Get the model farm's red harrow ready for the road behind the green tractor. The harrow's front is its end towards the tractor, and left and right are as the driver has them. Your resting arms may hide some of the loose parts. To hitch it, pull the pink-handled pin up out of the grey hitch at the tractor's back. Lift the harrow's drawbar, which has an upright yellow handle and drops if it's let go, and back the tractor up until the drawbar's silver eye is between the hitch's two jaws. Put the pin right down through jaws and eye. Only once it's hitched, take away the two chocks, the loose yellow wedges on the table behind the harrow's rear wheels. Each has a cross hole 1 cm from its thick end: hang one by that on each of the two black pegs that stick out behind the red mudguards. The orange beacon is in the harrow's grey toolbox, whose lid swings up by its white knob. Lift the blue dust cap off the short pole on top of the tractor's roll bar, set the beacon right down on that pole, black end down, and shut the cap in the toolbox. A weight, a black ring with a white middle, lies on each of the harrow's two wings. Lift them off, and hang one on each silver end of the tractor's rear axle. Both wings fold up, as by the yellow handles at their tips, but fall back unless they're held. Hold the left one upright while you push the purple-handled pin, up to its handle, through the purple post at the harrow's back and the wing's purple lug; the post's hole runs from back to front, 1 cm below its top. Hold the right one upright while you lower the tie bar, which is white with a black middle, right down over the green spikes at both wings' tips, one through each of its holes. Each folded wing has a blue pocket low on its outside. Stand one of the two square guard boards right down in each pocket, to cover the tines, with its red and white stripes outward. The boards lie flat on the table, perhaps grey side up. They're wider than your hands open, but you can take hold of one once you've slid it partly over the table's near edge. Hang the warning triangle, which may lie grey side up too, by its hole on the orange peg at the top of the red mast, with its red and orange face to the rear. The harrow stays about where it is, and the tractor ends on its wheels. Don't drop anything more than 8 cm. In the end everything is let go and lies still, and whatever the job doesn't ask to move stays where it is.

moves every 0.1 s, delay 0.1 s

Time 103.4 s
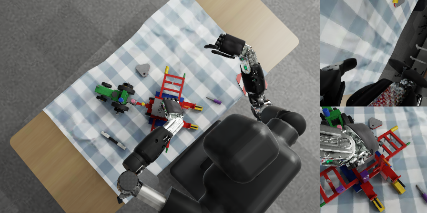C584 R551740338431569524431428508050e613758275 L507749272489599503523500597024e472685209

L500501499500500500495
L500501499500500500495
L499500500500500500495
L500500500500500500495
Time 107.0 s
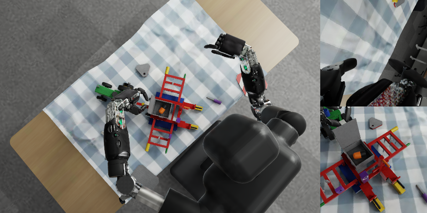C584 R551740338431569524431428508050e613758275 L483735278577561481524500597016e470692206

L495504502498500494500
L495504501498500494500
L497504501499500497500
L499503501
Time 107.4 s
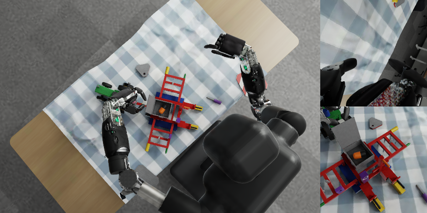C584 R551740338431569524431428508050e613758275 L481736278582554480524500597016e472692210

L500502500e500496502
hold
hold
hold
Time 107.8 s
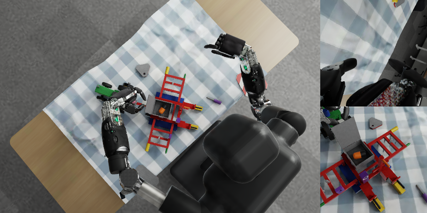C584 R551740338431569524431428508050e613758275 L480736279582554480524500597016e472692210

hold
hold
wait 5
L500502500500500500521
L500501500500500500521
